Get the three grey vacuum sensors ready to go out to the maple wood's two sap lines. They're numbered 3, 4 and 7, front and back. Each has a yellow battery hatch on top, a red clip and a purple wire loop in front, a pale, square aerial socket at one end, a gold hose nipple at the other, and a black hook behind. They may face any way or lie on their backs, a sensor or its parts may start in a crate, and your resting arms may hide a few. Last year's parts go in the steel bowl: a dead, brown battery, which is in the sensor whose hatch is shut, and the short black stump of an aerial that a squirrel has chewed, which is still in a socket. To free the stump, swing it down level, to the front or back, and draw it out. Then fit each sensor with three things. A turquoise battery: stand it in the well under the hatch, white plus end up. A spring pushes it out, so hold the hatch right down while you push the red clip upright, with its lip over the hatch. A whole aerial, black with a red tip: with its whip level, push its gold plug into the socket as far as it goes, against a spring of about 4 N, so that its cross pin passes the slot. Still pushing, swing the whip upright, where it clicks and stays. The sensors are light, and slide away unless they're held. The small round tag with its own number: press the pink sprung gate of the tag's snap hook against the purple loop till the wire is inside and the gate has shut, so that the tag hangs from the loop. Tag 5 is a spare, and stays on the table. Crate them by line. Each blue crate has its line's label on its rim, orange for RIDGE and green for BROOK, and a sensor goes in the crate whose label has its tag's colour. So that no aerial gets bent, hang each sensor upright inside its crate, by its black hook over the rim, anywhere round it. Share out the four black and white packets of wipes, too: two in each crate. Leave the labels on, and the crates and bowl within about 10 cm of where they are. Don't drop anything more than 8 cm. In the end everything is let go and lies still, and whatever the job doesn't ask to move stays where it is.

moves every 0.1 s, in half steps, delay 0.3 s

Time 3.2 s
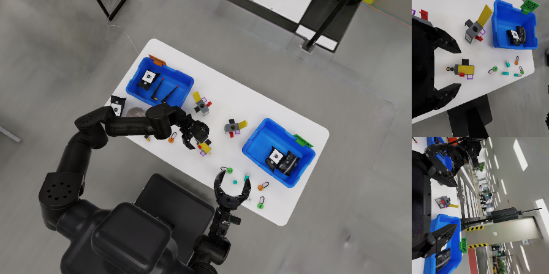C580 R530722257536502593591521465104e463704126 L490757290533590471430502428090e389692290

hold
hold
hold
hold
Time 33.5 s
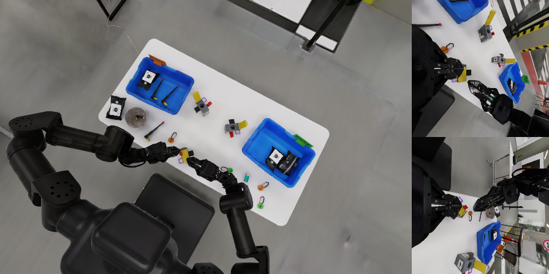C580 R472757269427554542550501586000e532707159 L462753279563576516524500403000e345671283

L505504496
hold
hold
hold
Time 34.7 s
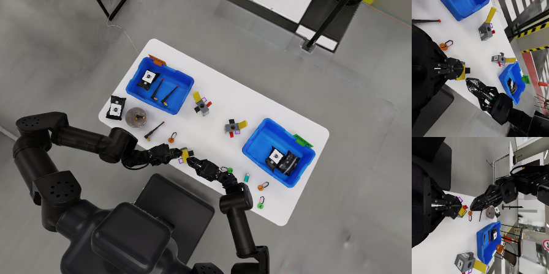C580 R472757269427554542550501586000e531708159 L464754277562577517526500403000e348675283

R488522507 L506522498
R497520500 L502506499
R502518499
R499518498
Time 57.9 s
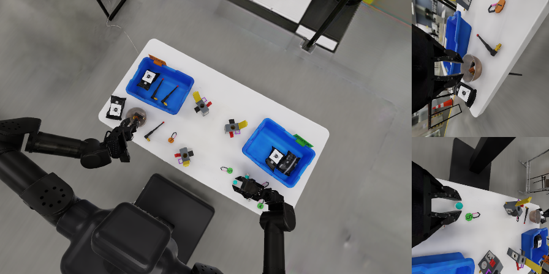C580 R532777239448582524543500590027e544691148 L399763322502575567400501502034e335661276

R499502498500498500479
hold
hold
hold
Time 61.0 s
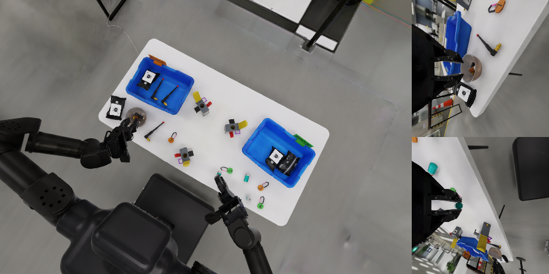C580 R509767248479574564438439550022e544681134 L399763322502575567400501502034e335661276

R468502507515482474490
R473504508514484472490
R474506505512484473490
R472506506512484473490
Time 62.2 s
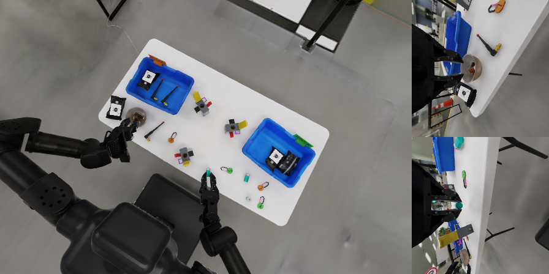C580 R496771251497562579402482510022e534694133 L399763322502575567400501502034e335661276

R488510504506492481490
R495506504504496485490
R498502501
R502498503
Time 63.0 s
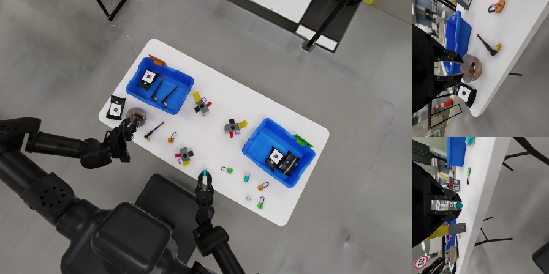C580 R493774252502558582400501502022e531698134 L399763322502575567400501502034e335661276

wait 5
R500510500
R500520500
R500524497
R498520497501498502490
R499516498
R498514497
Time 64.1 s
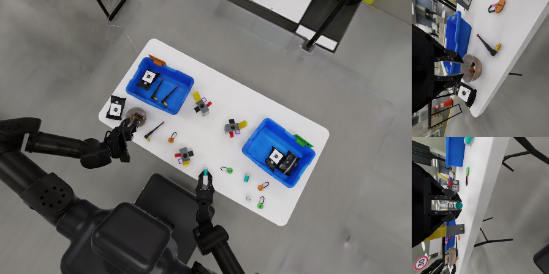C580 R494776253503557582400501502022e530699135 L399763322502575567400501502034e335661276

R498512497
R496514498
R496516498
R496510498500498500514
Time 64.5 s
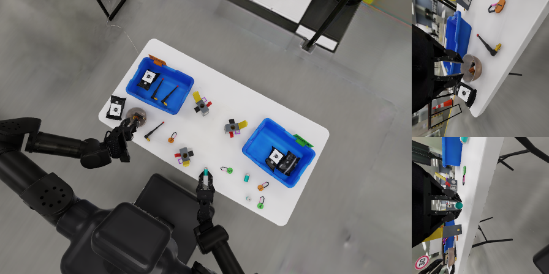C580 R494778253502557582400501502022e529700135 L399763322502575567400501502034e335661276

R498504497500498500513
R498500497500500500511
R498502497500500500505
R498502497
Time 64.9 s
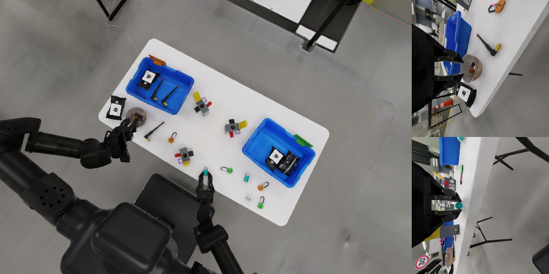C580 R494780253502557582400501501026e528701135 L399763322502575567400501502034e335661276

R496504495
R498502497
hold
hold
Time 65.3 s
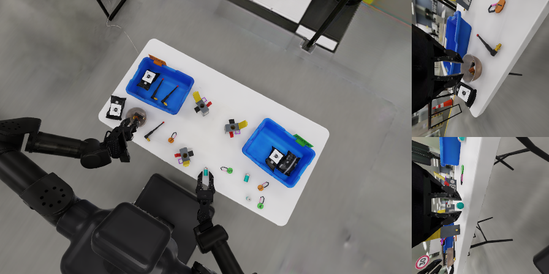C580 R494780253502556583400501502034e528700135 L399763322502575567400501502034e335661276

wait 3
R499474486
R498448471
R511438464494506502510
R523438460492512506510
R538450464489520508507
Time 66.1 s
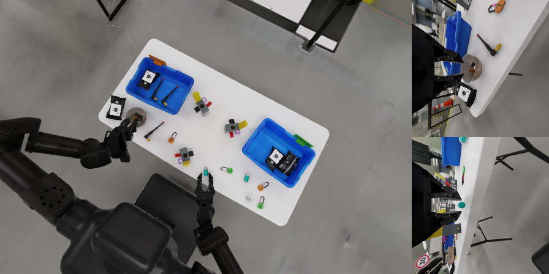C580 R493777250501557582400501501034e530698134 L399763322502575567400501502034e335661276

R548470464484526509500
R556476468486526508500
R559482468486528508500
R563486470486528508500
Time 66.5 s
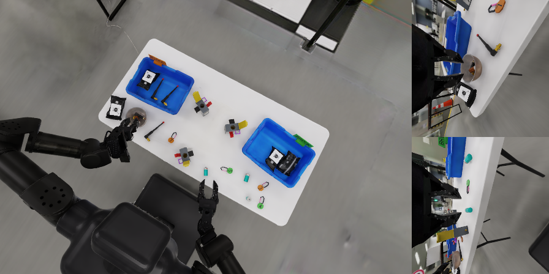C580 R499767241508564577401496513042e537687130 L399763322502575567400501502034e335661276

R561486472486528508500
R566490471486530505500
R563492470488530504500
R563494470488530504500
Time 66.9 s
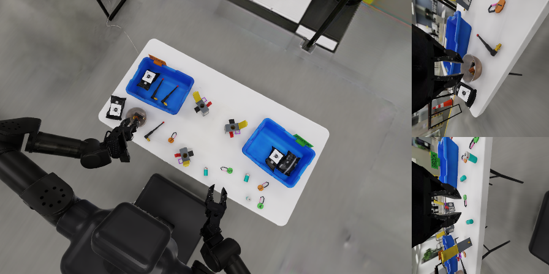C580 R511765234517573566406492534043e542679129 L399763322502575567400501502034e335661276

R564496472488530504500
R565498474490530503500
R566500471488532501500
R540500483493518500500
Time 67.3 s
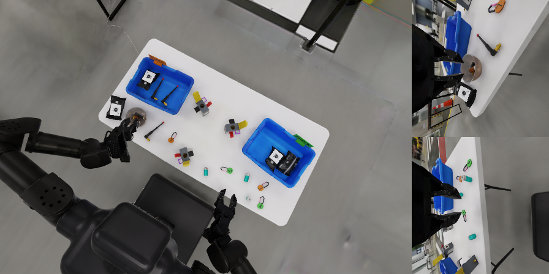C580 R524764227527580553417492555043e546671130 L399763322502575567400501502034e335661276

R534502489496516501500
R541508482493520500500
R544506485494520499500
R527502492497512500500
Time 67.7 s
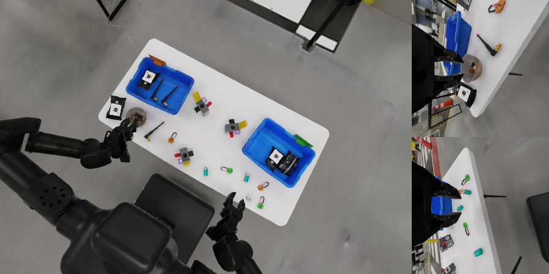C580 R534764222534584541428495570043e548667131 L399763322502575567400501502034e335661276

R521502494499510498500
R522506493496510498500
R522508493497510500500
R520502497499510498500
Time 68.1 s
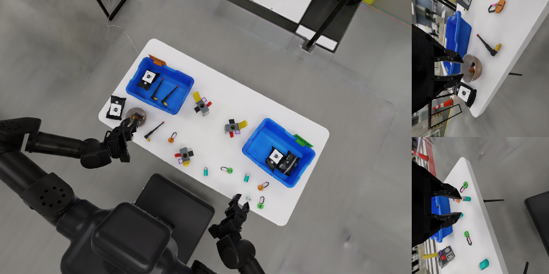C580 R541765219538586535437497577043e548667131 L399763322502575567400501502034e335661276

R516502495499508498500
R515504496497508500500
R518504497497508500500
R516502501500508500500
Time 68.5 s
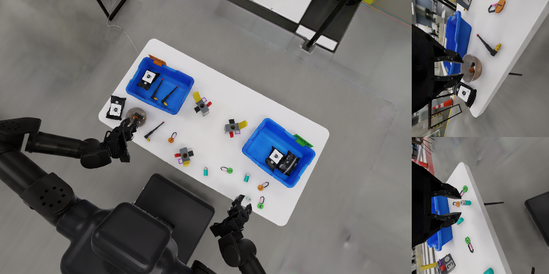C580 R544767217541586530442499581043e548669131 L399763322502575567400501502034e335661276

R510500500
R506500501
hold
hold
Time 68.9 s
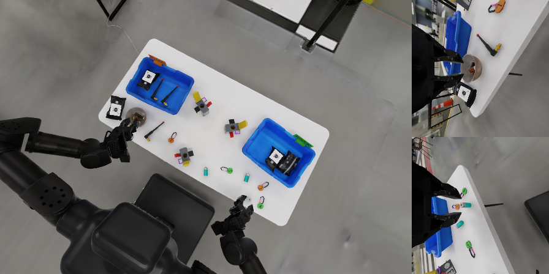C580 R546768217542587527446500584043e547670131 L399763322502575567400501502034e335661276

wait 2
R507514502
R510526503
R507522502
R505518504
R505518504
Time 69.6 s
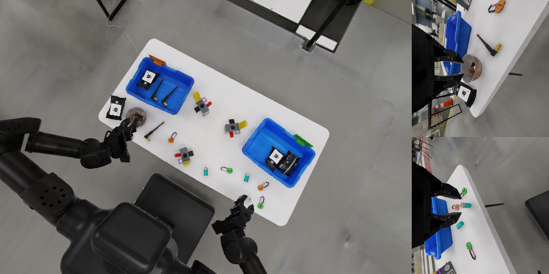C580 R548769217542587527447500585043e547671131 L399763322502575567400501502034e335661276

R504518502
R504516502
R502512503
R502510503
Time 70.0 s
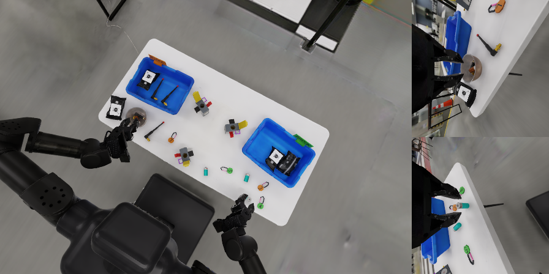C580 R549773217542587527447500585043e545675130 L399763322502575567400501502034e335661276

R502512503
R503512500
R501508502502500499460
R498502501502498499460
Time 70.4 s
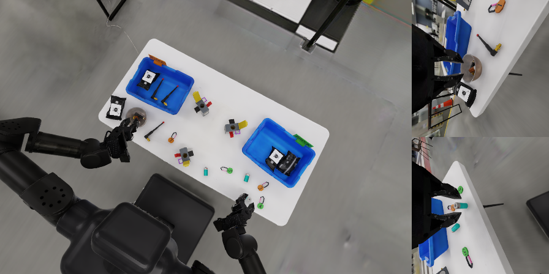C580 R550776218542587527447500585043e544677130 L399763322502575567400501502034e335661276

R497502500500498500468
R499500498500500500479
R500500500500500500479
R499500498500500500479
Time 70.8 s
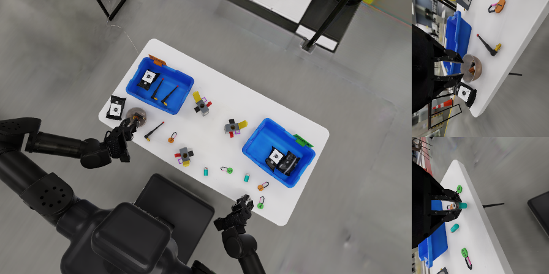C580 R550777218543586527446500584022e543678130 L399763322502575567400501502034e335661276

R499500498
R500500500
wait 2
R498470504
R498438507500498500490
R492442536498488501490
R483464558497478502490
R479470568500478503490
R476472565498480501490
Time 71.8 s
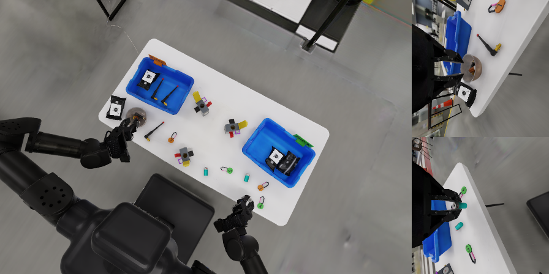C580 R548770220541587527443501582022e546675132 L399763322502575567400501502034e335661276

R468476561497478502490
R464478562498478504490
R462478559500478503490
R458480557500478503490
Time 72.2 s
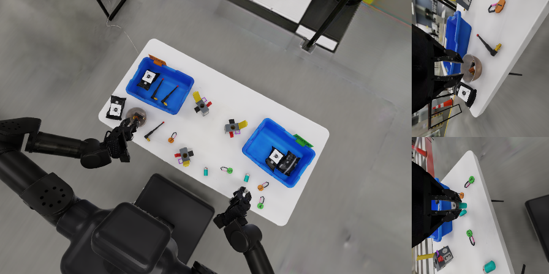C580 R543765231535589530431502573022e546679136 L399763322502575567400501502034e335661276

R455482554498478501490
R454482552498478501490
R451482552500476503490
R453482550501476502490
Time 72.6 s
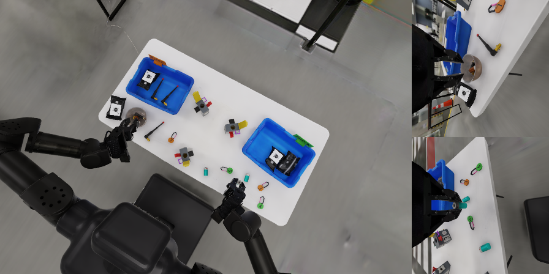C580 R534761242527590534420501560022e546688145 L399763322502575567400501502034e335661276

R450484547501478502490
R446486545501478502490
R445486544501478502490
R445488544501476502490
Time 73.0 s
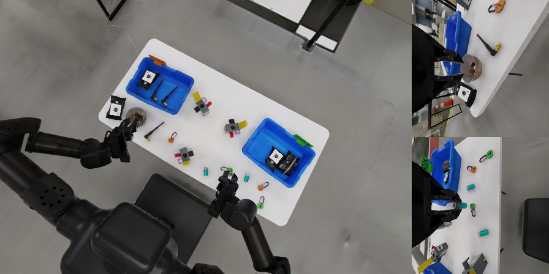C580 R523758251520591537411501545022e544694155 L399763322502575567400501502034e335661276

R444488542501476502490
R443488540501478502490
R442488539503478500490
R440490537503476500490
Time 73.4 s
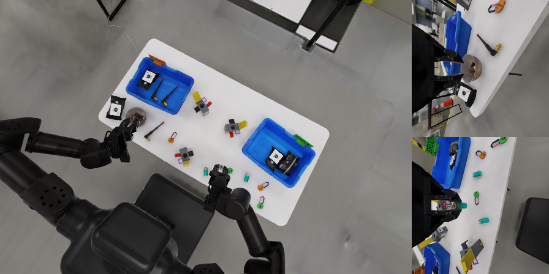C580 R512756260512591540404499529022e542699166 L399763322502575567400501502034e335661276

R439492536503476500490
R438492534503478500490
R437494530503478500490
R436494528506476501490
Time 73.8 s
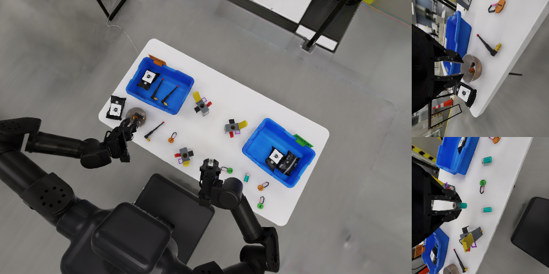C580 R499754267504590543401499512022e539701177 L399763322502575567400501502034e335661276

R435496526506476501490
R436498521503478500490
R460498513503488500490
R466500508503490500490
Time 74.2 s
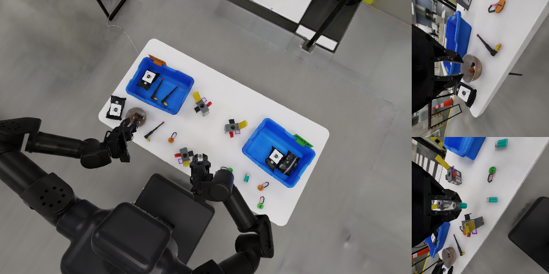C580 R486753273496589545400498495022e535703186 L399763322502575567400501502034e335661276

R462502506503486500490
R459500506503486500490
R474500505503492500490
R478504501503494500490
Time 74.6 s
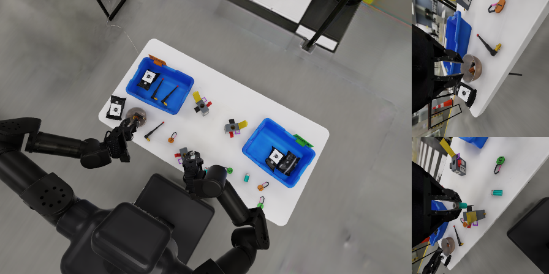C580 R476753275491588546401498485022e532704191 L399763322502575567400501502034e335661276

R482508499502494499490
R480508497500494500490
R484508499501496502490
R487508500501496502490
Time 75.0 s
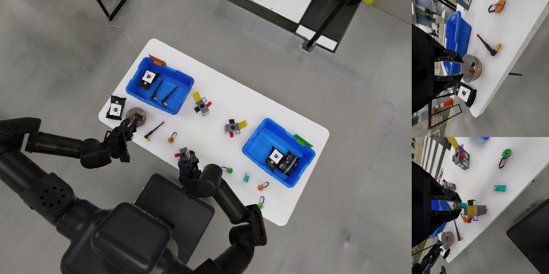C580 R471754276489587548402499479022e530705193 L399763322502575567400501502034e335661276

R485508496500494500490
R486506498
R490504500
R496502501
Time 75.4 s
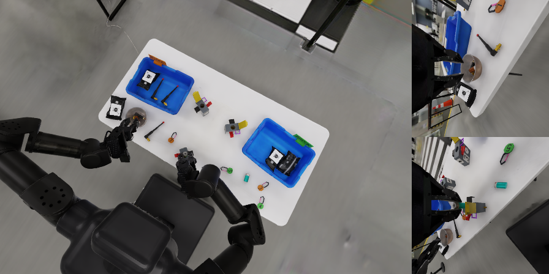C580 R469756276487587548403499475022e529706193 L399763322502575567400501502034e335661276

hold
hold
hold
R496508498501500504490
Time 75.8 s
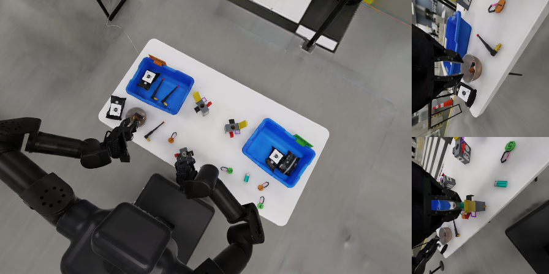C580 R467757275487587547403500474022e529706194 L399763322502575567400501502034e335661276

R493514498
R499510496
R499508498
R500512500
R500510497
R500510497
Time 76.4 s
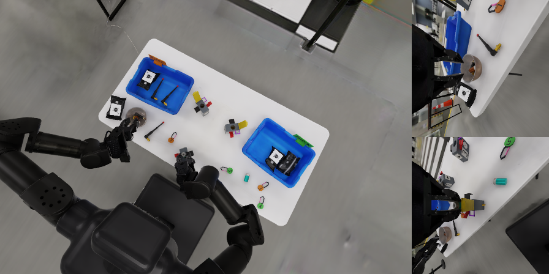C580 R466759275485587548404498474022e528707192 L399763322502575567400501502034e335661276

R500514500
R502512499
R499508496
R502502499
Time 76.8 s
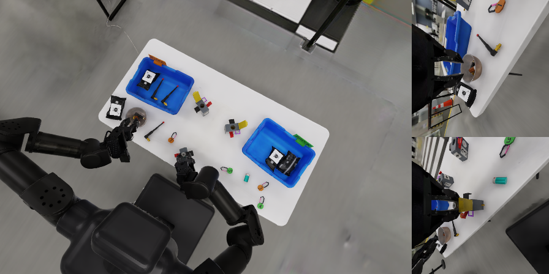C580 R466761275485586548403498474022e528707192 L399763322502575567400501502034e335661276

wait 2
R500506500
R500512500
R499514498
R500512497
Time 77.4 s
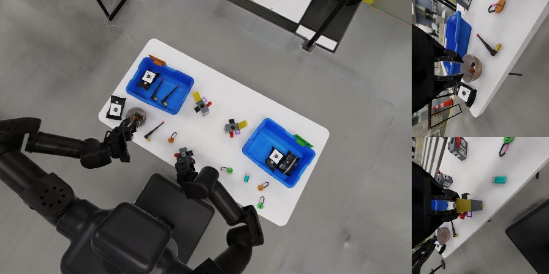C580 R466762275485586548403498474022e528707191 L399763322502575567400501502034e335661276

R502506499500500503514
R502502499500500503513
R503500500500500500511
hold
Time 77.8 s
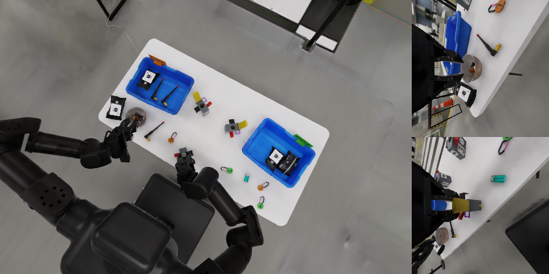C580 R466764275485586548404497474022e528708191 L399763322502575567400501502034e335661276

hold
hold
hold
hold
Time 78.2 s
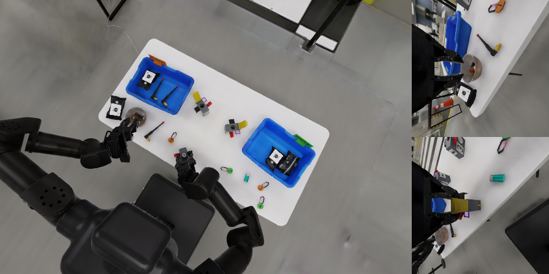C580 R466765275484587548404497474033e528707190 L399763322502575567400501502034e335661276

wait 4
R502472493 L521498484483498498467
R505444486 L543498468467498492467
R510438490500506507466 L562486469466498485477
R514446492500512513466 L556486468466496488495
R519470498496520518476 L556486468464496489500
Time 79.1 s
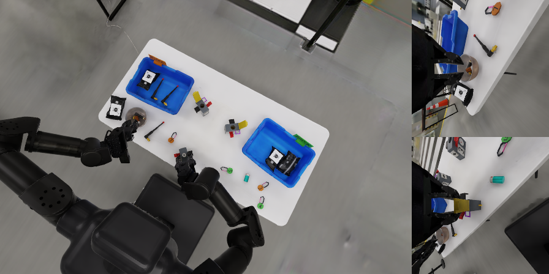C580 R467759273484587547404497474034e529707190 L403764318502583556400503500005e335660276

R518490504495526524495 L560486470464496489500
R518500504495528526500 L556488471466496491500
R517500500492528526500 L556488471466496491500
R517500500490526527500 L556490471465496494500
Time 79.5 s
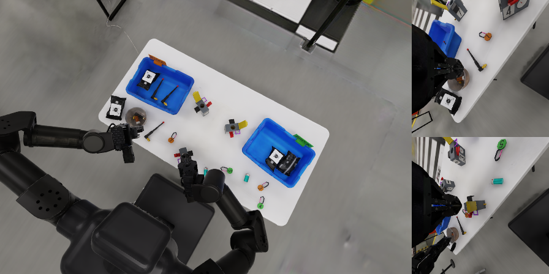C580 R470751273480585548402484487000e532706186 L413762309507595531401509495000e337658279

R521502502490526527500 L556490471465496494500
R523502500490528527500 L552492469464494495500
R519502498490526527500 L552494469462494496500
R519504496489526526500 L552496469463496498500
